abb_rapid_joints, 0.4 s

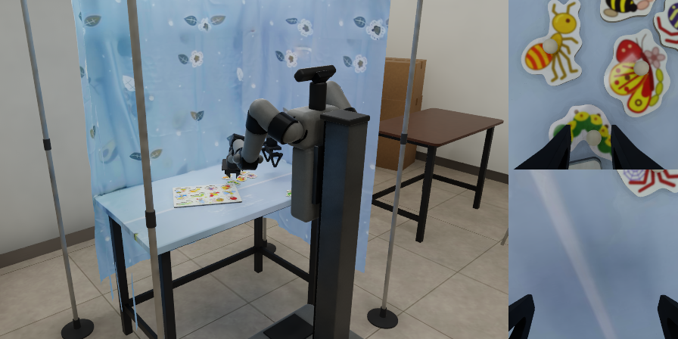R joints -40 42 -42 -89 -25 46 -78, 514 -269 81, 0 0 -100, 94 -33 0, 88. L joints -22 -14 -25 -70 -14 62 -23, 578 -75 36, 39 -32 -86, -65 -76 -1, 28. Camera -1060 1173 820, 72 -61 -34, -65 -76 0
T_ROB_R: MoveAbsJ [-40.4,42.3,-42.4,-89.2,-24.6,45.7,-77.9], vmax, fine, tool0;
T_ROB_R: g_MoveTo 88.1;
T_ROB_L: MoveAbsJ [-22.2,-13.6,-25.3,-69.7,-14.4,62.2,-22.5], vmax, fine, tool0;
T_ROB_L: g_MoveTo 27.9;

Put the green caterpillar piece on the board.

T_ROB_R: g_MoveTo 89.6;
T_ROB_L: MoveAbsJ [-20.6,-14.0,-24.6,-67.7,-15.0,59.7,-21.5], vmax, fine, tool0;
T_ROB_L: g_MoveTo 26.8;
